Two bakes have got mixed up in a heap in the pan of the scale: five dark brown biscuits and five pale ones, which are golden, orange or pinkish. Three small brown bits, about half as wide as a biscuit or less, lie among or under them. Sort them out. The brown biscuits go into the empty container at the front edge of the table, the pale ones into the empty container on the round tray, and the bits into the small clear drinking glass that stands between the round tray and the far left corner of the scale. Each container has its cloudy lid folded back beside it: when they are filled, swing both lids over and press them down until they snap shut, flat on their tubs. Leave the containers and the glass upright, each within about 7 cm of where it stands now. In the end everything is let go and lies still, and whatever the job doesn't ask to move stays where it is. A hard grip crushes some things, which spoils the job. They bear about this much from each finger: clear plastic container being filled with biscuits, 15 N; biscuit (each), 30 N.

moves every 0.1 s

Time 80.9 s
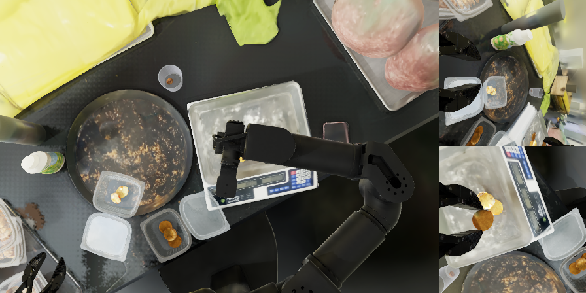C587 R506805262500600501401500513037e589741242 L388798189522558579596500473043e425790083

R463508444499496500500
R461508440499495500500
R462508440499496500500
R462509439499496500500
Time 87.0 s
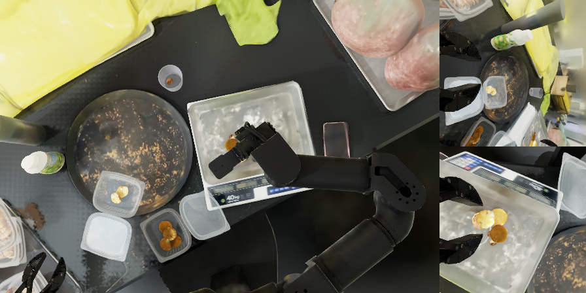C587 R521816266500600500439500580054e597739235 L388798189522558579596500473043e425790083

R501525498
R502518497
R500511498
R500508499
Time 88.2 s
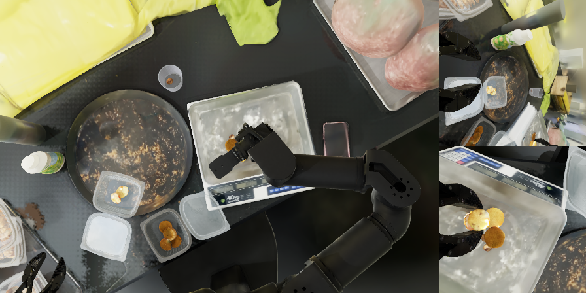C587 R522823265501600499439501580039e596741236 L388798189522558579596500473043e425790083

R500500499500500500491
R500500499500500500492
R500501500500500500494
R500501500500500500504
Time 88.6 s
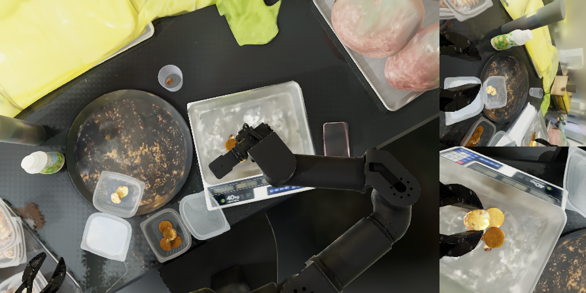C587 R522823265501600499439501580039e596741236 L388798189522558579596500473043e425790083

hold
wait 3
R500494500
R500487500
R500476501
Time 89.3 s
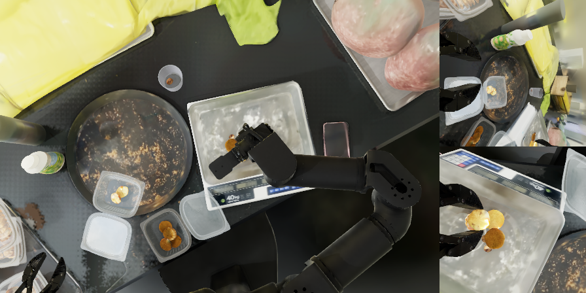C587 R522820264501600498439503579039e596741236 L388798189522558579596500473043e425790083

R499469502
R494465502
R489463500503500501500
R486471499503500502500
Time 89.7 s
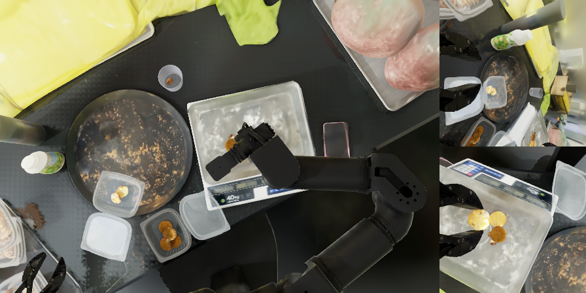C587 R520808264501600499440501580039e596738236 L388798189522558579596500473043e425790083

R486481499
R492490499
R496495500
R499497500
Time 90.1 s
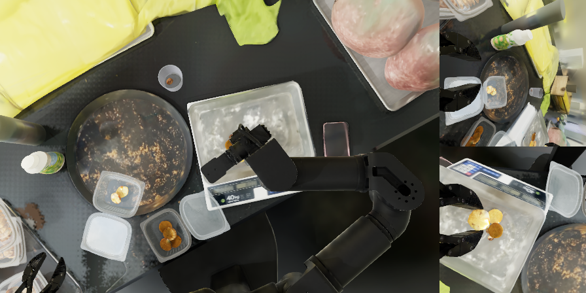C587 R517805264500600500440500580039e594737238 L388798189522558579596500473043e425790083

R499497501
R499497501
hold
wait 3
R491501497501498500500
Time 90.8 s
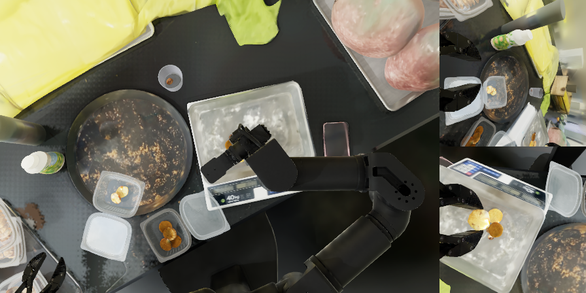C587 R516804264500600500439500580039e593737239 L388798189522558579596500473043e425790083

R482502494501496501500
R466504488501492501500
R456505485501490502500
R443506480502487502500
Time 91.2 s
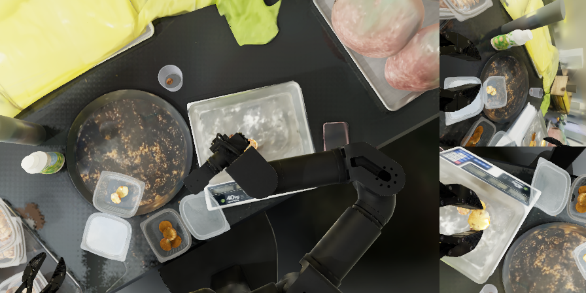C587 R501805259497600502431496572039e582738246 L388798189522558579596500473043e425790083

R437507478502486502500
R432508477503485503500
R433508478503486503500
R434509477502486502500
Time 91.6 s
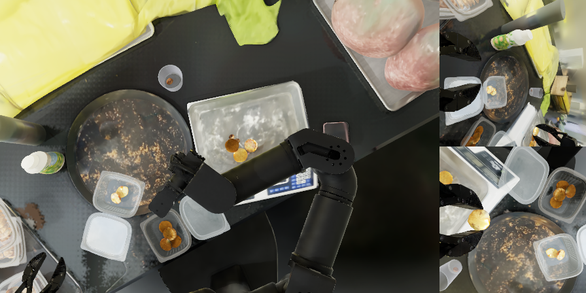C587 R474808250493600505418491556039e558741255 L388798189522558579596500473043e425790083

R434509478502486502500
R434513478502485503500
R435517479503485503500
R438525479503486502500
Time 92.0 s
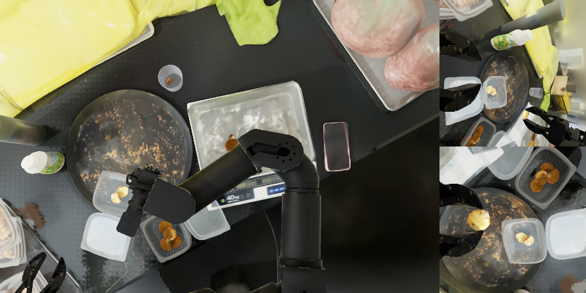C587 R446813241487599507408485537039e534745256 L388798189522558579596500473043e425790083

R440530479502486502500e450525487
R446533481502487502500e457527485
R452534482501489501500
R464534489501492501500
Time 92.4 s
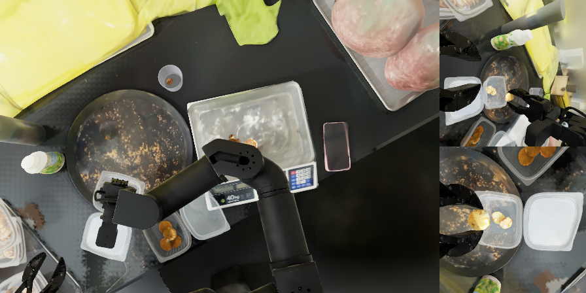C587 R424825234482598508404481520039e517753250 L388798189522558579596500473043e425790083

R476535495501496501500
R489535500
R494534500
R497527502e498519492
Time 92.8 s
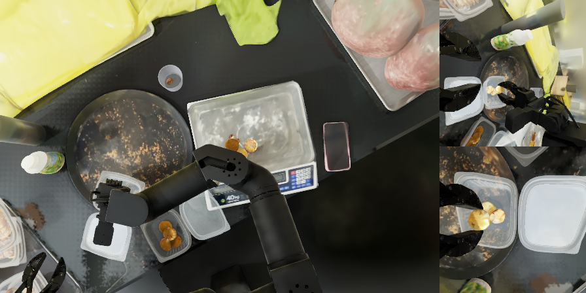C587 R419837234481598508404480517039e512759246 L388798189522558579596500473043e425790083

R498522501e499518493
R499513498499500499514
R499504499499499500513
R500500499500499500510
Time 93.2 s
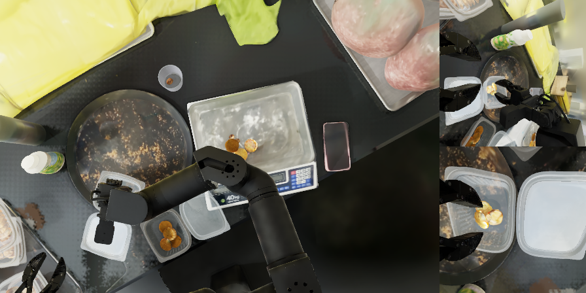C587 R419842233482598507403481517049e511762245 L388798189522558579596500473043e425790083

hold
hold
hold
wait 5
R502490500
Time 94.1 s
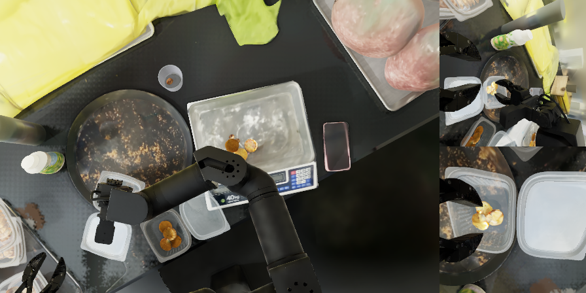C587 R419841233482598508403481517051e512762245 L388798189522558579596500473043e425790083

R504480499
R508465500
R512456500
R526457506500497500500
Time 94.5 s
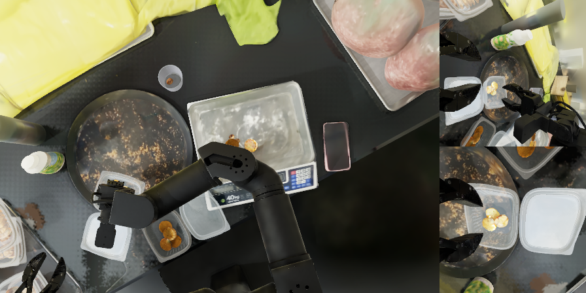C587 R424828233483598507403482516051e517756249 L388798189522558579596500473043e425790083

R539463511499494498500e540487517
R552466517499492497500e552488517
R557466517499492498500
R563472519500492497500
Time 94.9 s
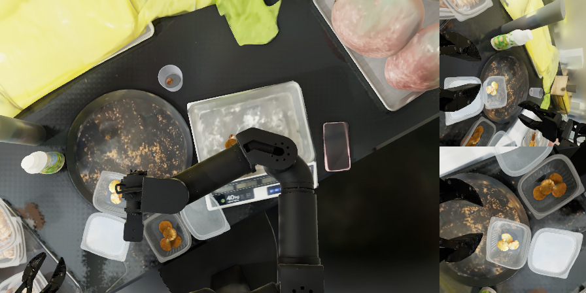C587 R446815239487599504401487505051e538750255 L388798189522558579596500473043e425790083

R564478519500491497500
R566486520500492497500
R567492521500492497500
R569495520500492496500
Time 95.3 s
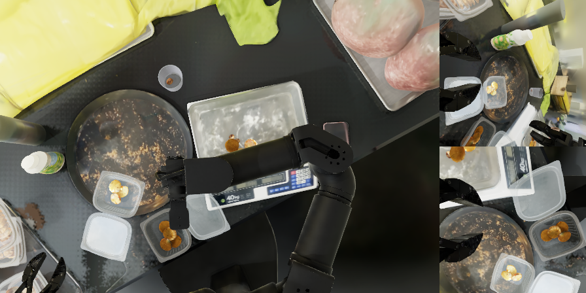C587 R474810247492600502401492492051e564744253 L388798189522558579596500473043e425790083

R569496521500493496500
R568496521499493497500
R568496521499493497500
R560497519500494497500
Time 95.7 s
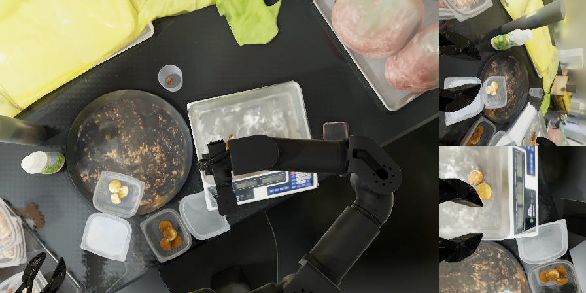C587 R502809255497600501402497480051e586741244 L388798189522558579596500473043e425790083

R551497516500495497500e530499477
R536498512500496498500e520501484
R525499508
R513500504
